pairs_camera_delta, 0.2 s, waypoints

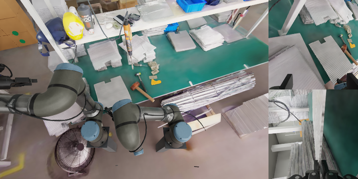R -236 164 1040, -74 -45 49, 9 66 75, 8. L -633 -45 781, 53 -6 85, 83 -18 -53, 87. Camera 1055, -1 -52 -85

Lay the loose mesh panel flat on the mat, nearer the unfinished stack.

R: position x=-3 y=-7 z=+5 rotation rx=+0.0 ry=-0.1 rz=+0.0 grip=-8 | L: position x=+0 y=+0 z=+0
